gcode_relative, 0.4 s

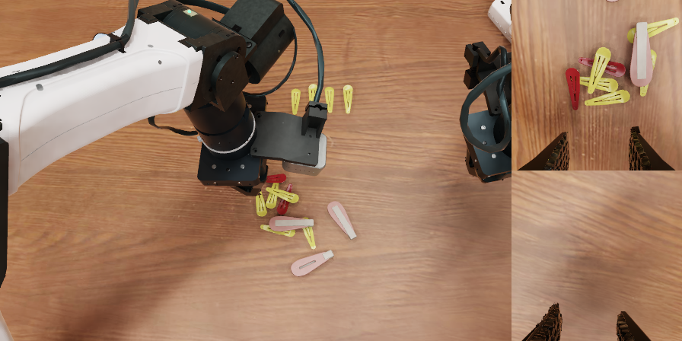R 309 -234 94, 15 4 -99, 28 -96 1, 35. L 294 39 72, 3 -15 -99, -100 3 -3, 36. Camera -6 -24 699, 44 8 -90, 7 -100 -6

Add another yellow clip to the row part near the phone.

T1 G91 G1 X0.4 Y-0.1 Z0.5 A0.0 B-0.1 C0.0 S35.6
T2 G91 G1 X-1.4 Y-12.9 Z-10.8 A0.0 B0.1 C-7.3 S35.8
